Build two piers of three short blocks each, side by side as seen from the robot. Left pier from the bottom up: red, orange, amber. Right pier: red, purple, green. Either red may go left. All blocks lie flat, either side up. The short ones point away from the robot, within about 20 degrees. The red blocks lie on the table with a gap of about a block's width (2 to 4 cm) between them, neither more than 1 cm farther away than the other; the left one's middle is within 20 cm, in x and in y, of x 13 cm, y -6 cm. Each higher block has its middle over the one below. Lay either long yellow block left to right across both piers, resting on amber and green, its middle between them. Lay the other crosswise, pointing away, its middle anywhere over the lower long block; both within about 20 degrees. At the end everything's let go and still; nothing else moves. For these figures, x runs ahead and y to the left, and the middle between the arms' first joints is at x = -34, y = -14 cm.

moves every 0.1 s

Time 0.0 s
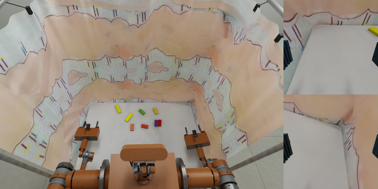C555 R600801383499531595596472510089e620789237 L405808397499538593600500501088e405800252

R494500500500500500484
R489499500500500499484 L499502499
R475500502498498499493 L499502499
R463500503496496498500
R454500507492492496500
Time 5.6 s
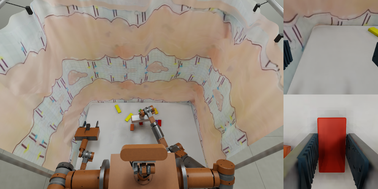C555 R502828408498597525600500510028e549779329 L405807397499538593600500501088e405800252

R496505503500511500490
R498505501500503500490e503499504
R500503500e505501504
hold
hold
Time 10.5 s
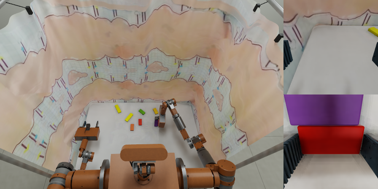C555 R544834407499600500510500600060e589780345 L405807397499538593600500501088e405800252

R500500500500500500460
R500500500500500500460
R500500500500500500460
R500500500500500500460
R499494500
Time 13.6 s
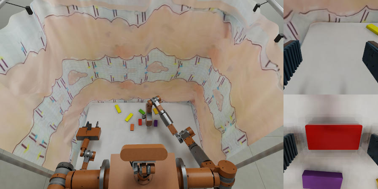C555 R518831409500600500498500600077e569770351 L408808396499541591600500501066e407800253

R511465489500513503500 L542500501486501500485
R518468482501520505474 L554500503484501500495
R523474476502526507474 L561502504483501500500
R526486473503529507483 L563502505483501500500
R528496472503530507494 L563504504482502500500
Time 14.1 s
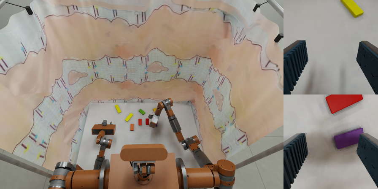C555 R528816399490599505539499592054e578781343 L436812397500569572600501499053e431803277

R528501470504530507500 L563506504482502500500
R528502471505530506500e507530452 L563507504482501500500
R525502473504526505500e503524456 L563508503481501500500
R521502475503523504500 L562509503481501500500e527478548
R515502483503516503500 L555509503484501500500e514481545
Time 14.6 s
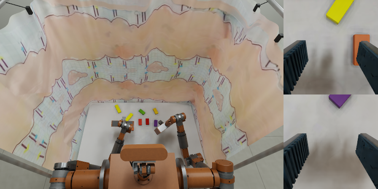C555 R543816384486597520582500558051e583795320 L473819398501592539600500496053e455792303

R508501490502509502500 L545509504486501501500
R504501495500504500500 L532510502490500500500
L520510502495500500500e494496519
L508512501e481504514
L499513502
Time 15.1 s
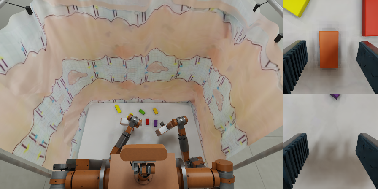C555 R545817382486597522585501553051e584797316 L485825399501596526600500496053e456787314

L499508500
L499502500e495502502
Le496501503
hold
hold
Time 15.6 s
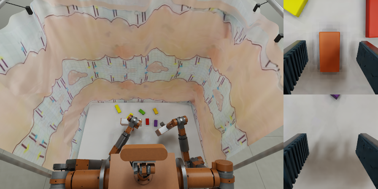C555 R545817382486597522585501553051e584797316 L485826399501596526600500496053e454788315

hold
L499504498
L497509496500499500500
L497513497
L499515499e483506504
L499512499500499500488e481506507
L497508500500500500488
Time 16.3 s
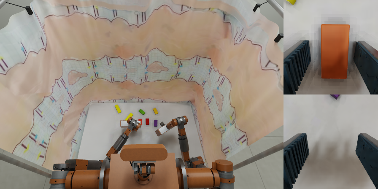C555 R545817382486597522585501553051e584797316 L484833397501597526600500497045e449791314

L499504500500500500460
L500502500500500500460
L500501500500500500468e494500505
L500500500500500500474e494500505
L499499501500500501474
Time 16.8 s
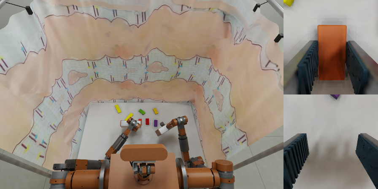C555 R545817382486597522585501553051e584797316 L484833398502596527600499497027e447791315

L500500500500500500474
hold
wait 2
L500493501
L501487501
L510479507500499500490
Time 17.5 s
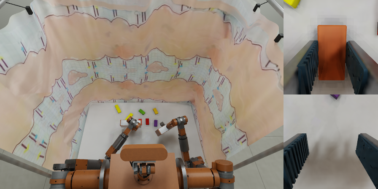C555 R545817382486597522585501553051e584797316 L484830398501597526600500497027e448789317

L518472513
L529481520501498500490e512479529
L536493525501497500490e512476532
L529501522500498500490
L523505517500498500490
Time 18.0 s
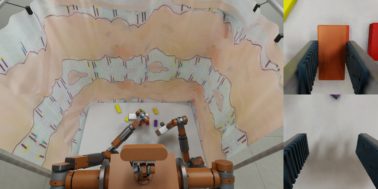C555 R545817382486597522585501553051e584797316 L499825409500596527600500501027e455779330

L513506509
L505504504e492497511
L502502502e490499510
L498500502
hold
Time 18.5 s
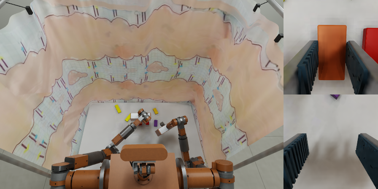C555 R545817382486597522585501553051e584797316 L502827410500597526600500502027e454777333

hold
L500504500
L499508501
L498508500
L499507500e490501506
L500504500500500500522e489500508
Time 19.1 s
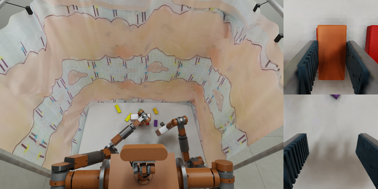C555 R545817382486597522585501553051e584797316 L502830410500597526600500502029e452778334

L498501501500500500522
L499500501500500500516
hold
hold
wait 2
R498500506500505500500 L499496500
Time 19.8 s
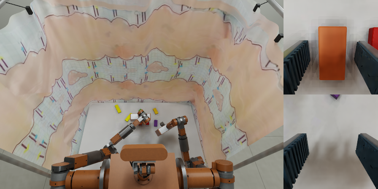C555 R545817383487597522586500551051e582797316 L501830411500597526600500502048e451777335

R496500513500510500500 L498491500
R490503527500519500500 L489480505
R485506538500528500500 L480472510
R482509540500530501500 L467473516e476497518
R482511541500530501500 L457477520e469498519
